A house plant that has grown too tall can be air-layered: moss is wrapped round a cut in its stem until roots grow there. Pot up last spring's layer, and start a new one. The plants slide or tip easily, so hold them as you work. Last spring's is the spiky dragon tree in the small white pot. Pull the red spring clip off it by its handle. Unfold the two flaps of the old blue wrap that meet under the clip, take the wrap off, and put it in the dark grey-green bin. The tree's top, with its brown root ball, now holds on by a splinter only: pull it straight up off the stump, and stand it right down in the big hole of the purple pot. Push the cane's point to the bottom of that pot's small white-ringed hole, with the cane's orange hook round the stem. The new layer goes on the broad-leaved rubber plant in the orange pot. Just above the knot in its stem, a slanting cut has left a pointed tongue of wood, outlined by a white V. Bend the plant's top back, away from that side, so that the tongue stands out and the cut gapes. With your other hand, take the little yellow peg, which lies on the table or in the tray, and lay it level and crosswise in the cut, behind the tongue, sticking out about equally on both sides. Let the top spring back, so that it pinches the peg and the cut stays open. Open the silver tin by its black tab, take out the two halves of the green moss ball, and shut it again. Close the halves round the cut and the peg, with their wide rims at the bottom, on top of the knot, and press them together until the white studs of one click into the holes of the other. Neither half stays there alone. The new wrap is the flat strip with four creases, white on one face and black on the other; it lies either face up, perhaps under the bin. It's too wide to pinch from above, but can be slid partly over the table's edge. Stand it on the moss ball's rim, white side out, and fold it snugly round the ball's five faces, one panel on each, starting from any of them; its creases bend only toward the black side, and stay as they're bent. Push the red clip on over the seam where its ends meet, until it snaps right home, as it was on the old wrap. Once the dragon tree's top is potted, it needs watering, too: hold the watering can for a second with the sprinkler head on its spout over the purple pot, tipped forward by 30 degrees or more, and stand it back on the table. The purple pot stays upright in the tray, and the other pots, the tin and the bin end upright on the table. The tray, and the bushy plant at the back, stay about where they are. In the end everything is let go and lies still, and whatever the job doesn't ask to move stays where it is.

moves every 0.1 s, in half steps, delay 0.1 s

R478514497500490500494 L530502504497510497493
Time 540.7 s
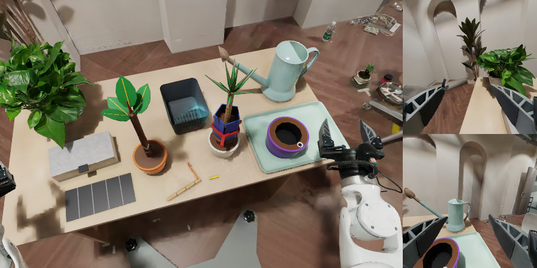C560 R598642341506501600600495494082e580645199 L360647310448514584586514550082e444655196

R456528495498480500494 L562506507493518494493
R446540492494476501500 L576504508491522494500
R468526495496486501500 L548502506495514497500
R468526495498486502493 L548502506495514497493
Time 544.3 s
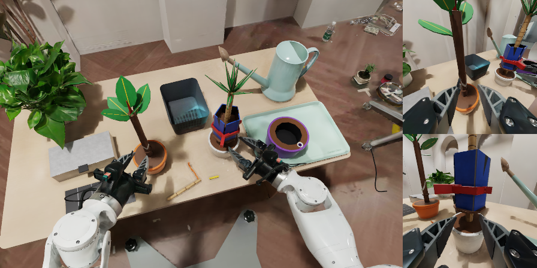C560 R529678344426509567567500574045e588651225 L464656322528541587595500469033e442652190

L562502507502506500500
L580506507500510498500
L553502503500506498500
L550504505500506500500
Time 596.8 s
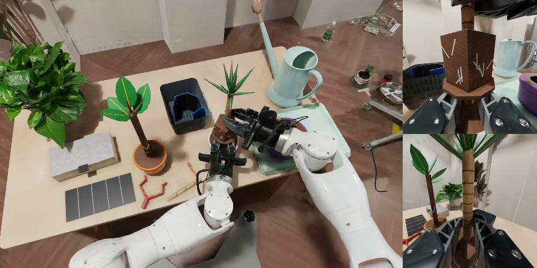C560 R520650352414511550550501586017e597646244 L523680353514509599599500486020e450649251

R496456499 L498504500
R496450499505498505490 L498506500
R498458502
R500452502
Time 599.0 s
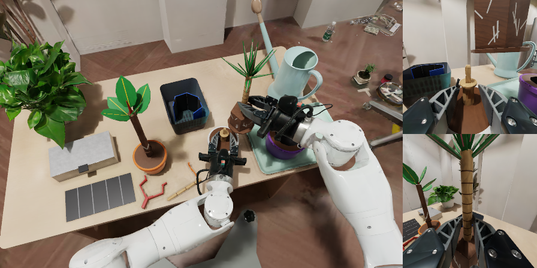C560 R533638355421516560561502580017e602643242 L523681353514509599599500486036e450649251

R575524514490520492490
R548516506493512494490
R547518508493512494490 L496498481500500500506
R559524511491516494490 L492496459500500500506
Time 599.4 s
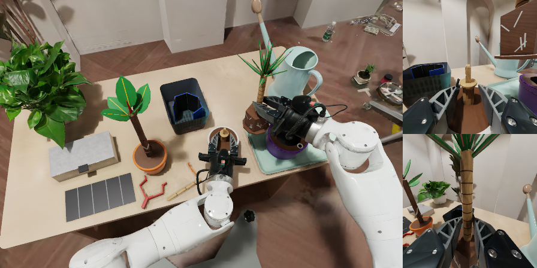C560 R544642358429523567569503572017e603641239 L522680353514509599599500486038e449649250

R572528516492520492490 L493496447
R549524509493514494490 L495498464
R549524509493514494490 L488502469493506503500
R561528511492516492490 L477506464488510508500
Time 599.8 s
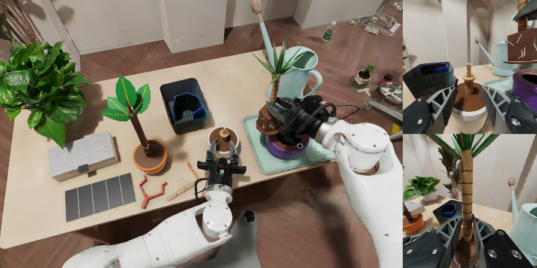C560 R555645360438528573577504564017e604641237 L521680345515511598599500484041e443650247

R575532514490520492490 L472506457488512508500
R551522509493514494490 L486500470493508505500
R545530508493512494490 L483504476490512506500
R553544510492514492490 L475508474484516509500
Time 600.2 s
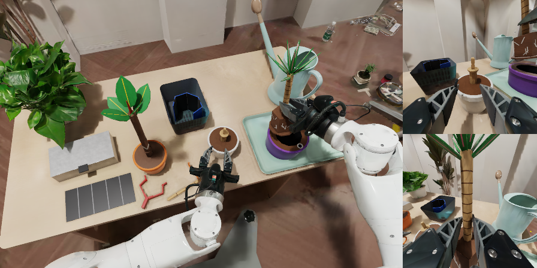C560 R565649363447534577583503556017e605640236 L517681338523520595597503476041e433647244

R559550511492516492490 L464510476483514513500
R534530505495508497490 L465506472481518512500
R512514501 L458510466479524514500
R504506499 L449510462478524516500
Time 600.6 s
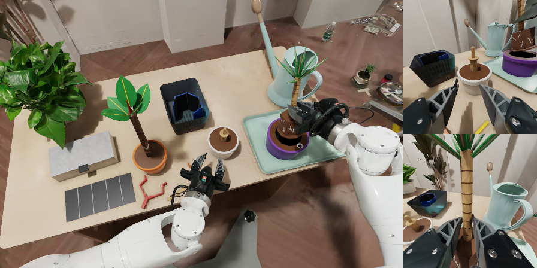C560 R572655364453539579586503550017e605640235 L510685332533537587592508462041e421641242

R502504498 L451510463476524517500
R502504498 L453510461476524517500
R502504498 L453510463476522515500
L451512463476522517500
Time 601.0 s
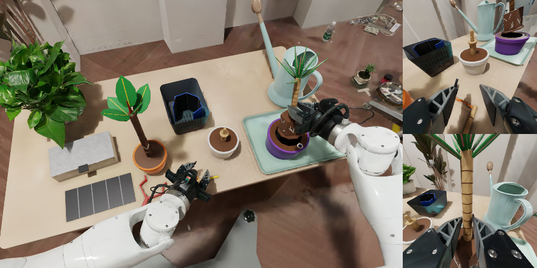C560 R573655364453539579586503550017e605640235 L500688323541556572583509445041e408630240

L450512465476524517500
L450512465476524517500
L450514465476524517500
L470506479488514510500
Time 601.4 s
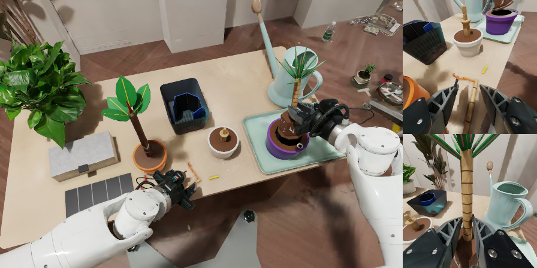C560 R573656364453539579586503550017e605640235 L491691315545573552570507429041e401621238

L471506483490510508496
L473510474483514511500
L467508481485514511500
L479504491492508507500
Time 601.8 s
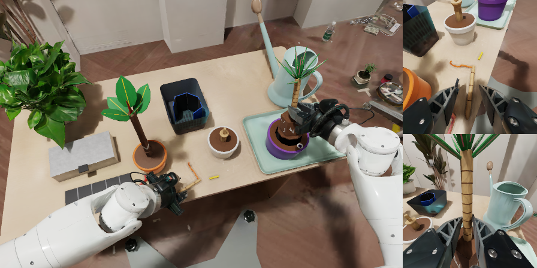C560 R573656364453539579586503550017e605640235 L487692311545580540563504423038e399616239

L479508491494506507500
L482506488493506505500
L482506490493506505500
L483506492493506505500
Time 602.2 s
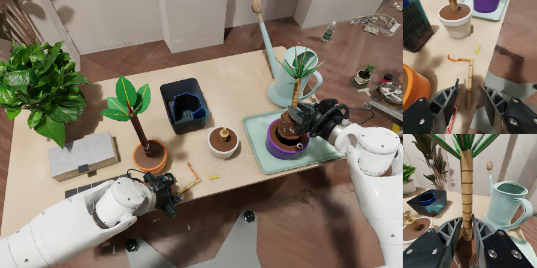C560 R573656364453539579586503550017e605640235 L484694308544583534559502420038e398614239

L483506492495506505500
L483504492494504507500
L484504490492504507500
L491502494495504503500
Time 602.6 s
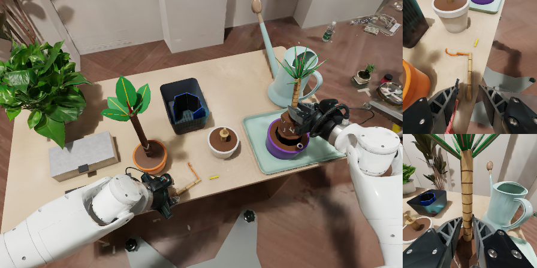C560 R573656364453539579586503550017e605640235 L481694306542586528556500417038e397612239

L494502499
hold
hold
hold
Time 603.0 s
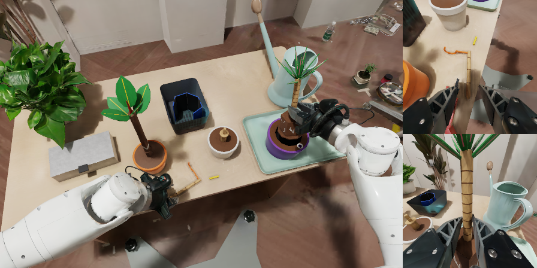C560 R573656364453539579586503550017e605640235 L480695306541587527555500417038e398612240

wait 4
R499506496 L507516508500502500492
R498514489 L514530513500502500492
R498518491 L518534512500502498492
R494516499 L517532508500502498495
R492510507 L513526505
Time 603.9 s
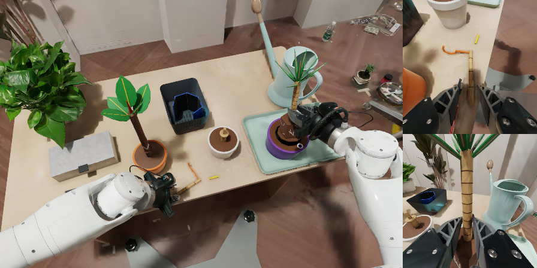C560 R573658363453539579586503550017e605640234 L482700309542586528555500416027e400614243

R491504512 L514520503
R490498516 L508512502500500500474
R490498516 L504506499500500500474
R495500505505500503490 L504502499500500500486
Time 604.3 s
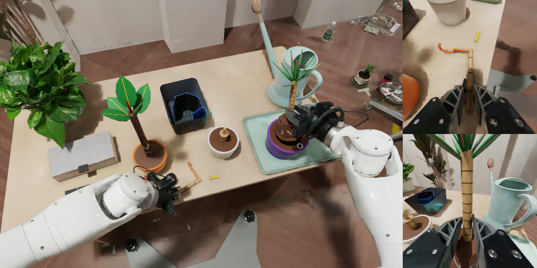C560 R572660365453539579587503550017e604641235 L483703310542586528554500416010e401616244

R499504496511500506490 L504500499500502500491
R505510487514500509490 L504500499500502500491
R508512481514500509490 L504502499500500500491
R509514479512502511490 L502500498
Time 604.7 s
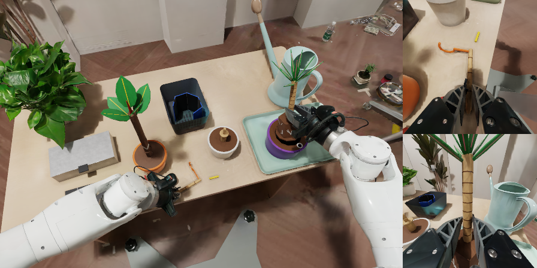C560 R572660364451528582586502551017e602643232 L484703310542586528554501416010e401616244

R510512484512502511490 Le499492506
R507512485510500508490 Le499492506
R506508491507500506490
R504506491507502506490
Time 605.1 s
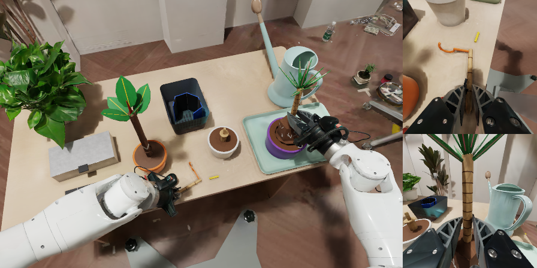C560 R574661361450519584586502551017e599645228 L484703309542586528554500416010e401615245

R505504489509502506490
R507510487508500508490
R506508491505500505490
R503504497
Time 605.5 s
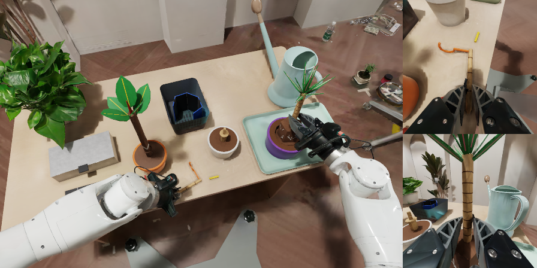C560 R575662359450512586586502550017e597646226 L484703309542586528554500416010e401615245

hold
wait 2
R498510498503500503490
R501522494509500506490
R504534493509500506490
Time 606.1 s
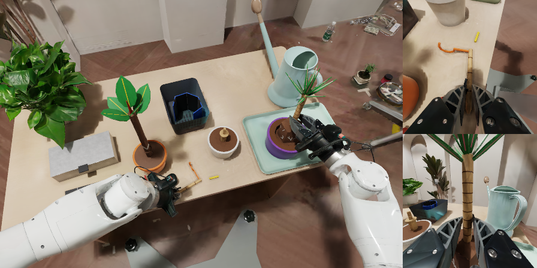C560 R575664358449508586586502551017e596647226 L484703309542586528554500416010e401615245

R503532495509500506490
R501528496509500506490
R500526498507500506490
R500518500 L507472504502500498491
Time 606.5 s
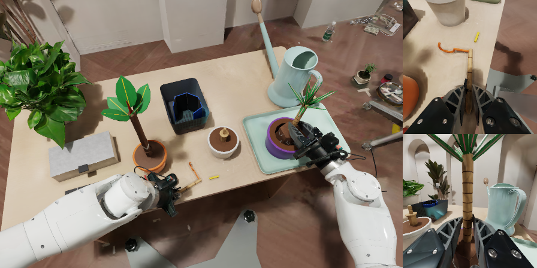C560 R576670357449501586586502551017e593648226 L484703309542586528554500416010e401615245

R500512502 L513442507507500495491
R499508504 L514424513511500494491
R497504503500500500519 L528436522522502493491
R498504502500500500519 L547446531532502486491
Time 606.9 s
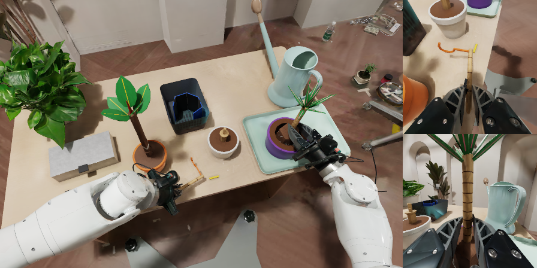C560 R576671357449500586586502551018e592649227 L487691312545582535554506416010e400613243

R498504502500500500516 L556456526534502483491
L554460526534502485491
R514502474 L554462526534502485491
R528502449 L558462525534502485491
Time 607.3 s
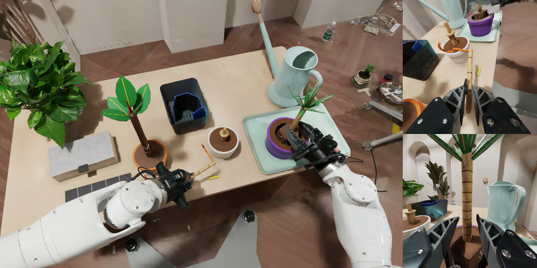C560 R576671356449500586586502551034e592648224 L498682318554565553554522419010e401616243

R537502432 L557464523534502485491
R531500431498500502500 L557464523534504485491
R500480443495500511500 L547472520530502486491
R471462453494498517500 L541476519525502489491
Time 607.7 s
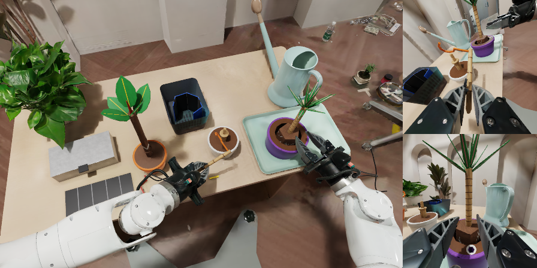C560 R582669344449500586586505551034e593646215 L509674323561544566556535425010e404621245

R459458462496498518500 L535480516521502490491
R457458470498498518500 L533478517521500490491
R450456475497498522500 L535480518521500490491
R447452478495498521500 L537480516523502491491
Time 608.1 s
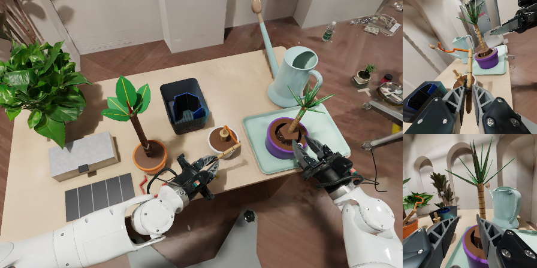C560 R573660338448494585583518552034e589645207 L516669327564529572559542431010e408625247

R446454476495498521500 L535478518523502491491
R446452476498498520500 L535480518523500491491
R445454478496498520500 L535478520523500491491
R445452478495498521500 L535480518523502491491
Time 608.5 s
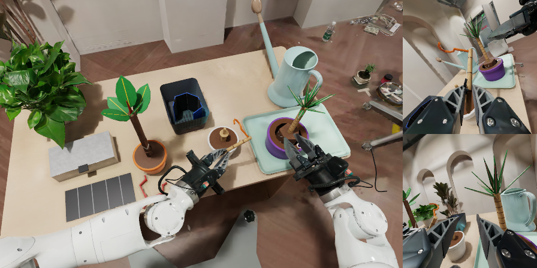C560 R562650334448489585579531552034e584644201 L524664331566511574561549438010e414630250

R443452477497498522500 L535478520523502491491
R445454478497498522500 L535480518521500490491
R467472485497498514500 L520490511511500494491
R487490493 L524488511516500493491
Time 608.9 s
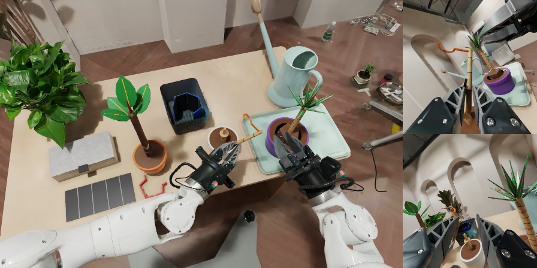C560 R553642330449484585574542553034e580644197 L530660334567497574564553445010e421634254

L531478517523500491491
L535480516521502490491
L516492512511500496491
L512494511509500498491
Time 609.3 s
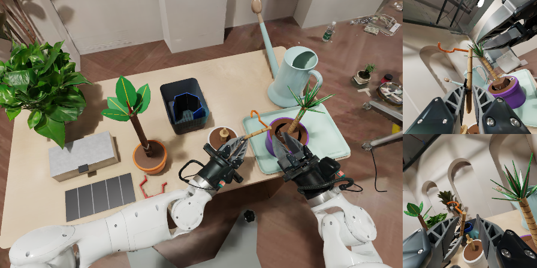C560 R553642330449484585574543552034e579643197 L535656337567484573567557452010e427636256

L516490510511500496491
L516490510511500494491
L513492507509500496491
L510494508507500497491
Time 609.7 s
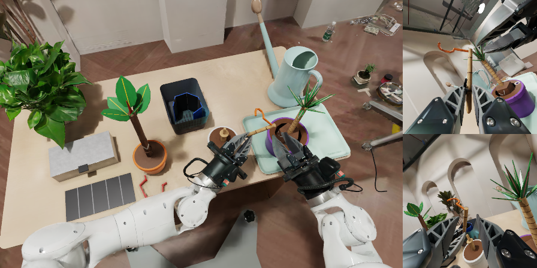C560 R552642330449484585574543552034e579643197 L538654338566476571568558456010e431637258

L513492507507500497491
L511492506507500497491
L511492506507500497491
L505496505
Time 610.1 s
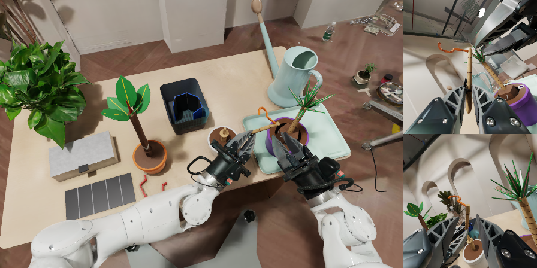C560 R552642330449484585574543552034e579643197 L540652339566472570569559458010e434638259

hold
hold
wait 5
R493498513502498500494
R487496524502498500494
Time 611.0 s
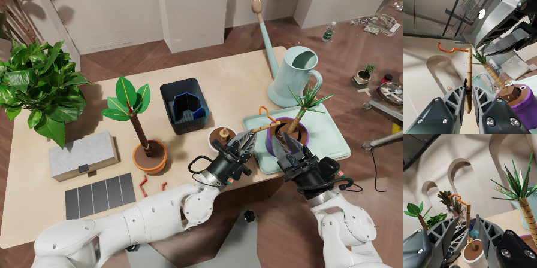C560 R552642330449484584573543553033e579644198 L540652339566471570569559459010e435638259

R491496521
R492496519
R489498520502498498500
R487494522
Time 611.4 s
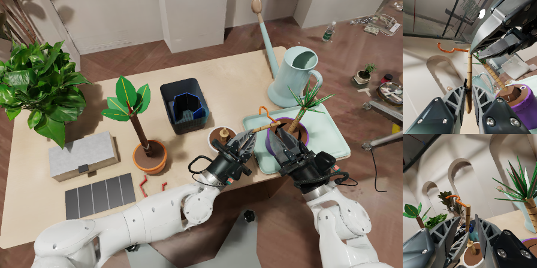C560 R550641334448483584573543553029e580646201 L540652339566471570569559459010e435638259

R495496513
R495498511502500498494
R495500513502500498494
R493496515
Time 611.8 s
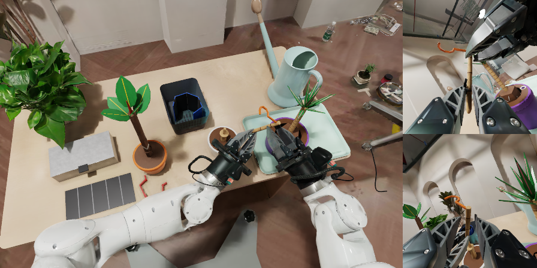C560 R548641336448483583572543554024e580647204 L540652339566471570569559459010e435638259

R492496517502498500500
R493498515
R498498510502498498476
R499498504502500498476
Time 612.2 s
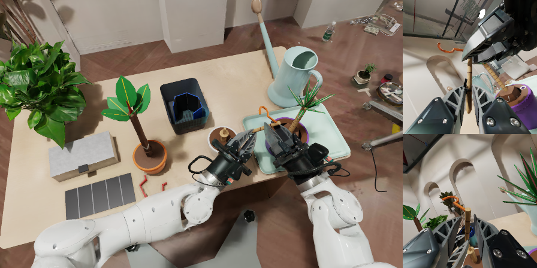C560 R547641339447482583572542555011e580649206 L540652339566471570569559459010e435638259

R502498502500500498488
R502498502500500500491
R502498502500500500491
R502498502500500500491
